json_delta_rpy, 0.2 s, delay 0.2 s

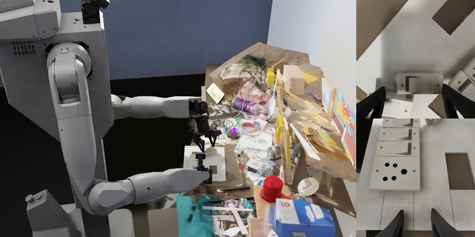R 494 -157 17, 18 71 -69, 97 -24 1, 31. L 571 12 44, 17 -30 -94, -88 -47 0, 66. Base. Camera 136 -1534 1307, 15 81 -56, 98 -18 0

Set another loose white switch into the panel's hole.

{"right": {"position": {"x": 0.0, "y": 0.4, "z": -0.4}, "grip": 0.34}, "left": {"position": {"x": -1.6, "y": -0.4, "z": -1.5}, "rotation": {"roll": 0.0, "pitch": 0.2, "yaw": 0.0}, "grip": 0.74}}
